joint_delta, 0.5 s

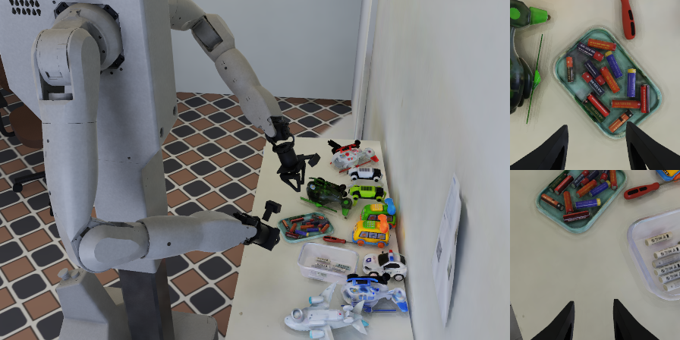R joints -5 -26 50 87 -7 -23 19, 422 50 130, 33 64 -70, 89 -45 1, 30. L joints 25 59 -69 -95 81 28 -27, 476 300 163, 39 -9 -92, -22 -98 0, 45. Torso joints -38. Base. Camera 592 -1277 1303, -14 81 -56, 99 17 0

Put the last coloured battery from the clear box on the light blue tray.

R507491494512496498504501 L497505502490503500497499 B500500500
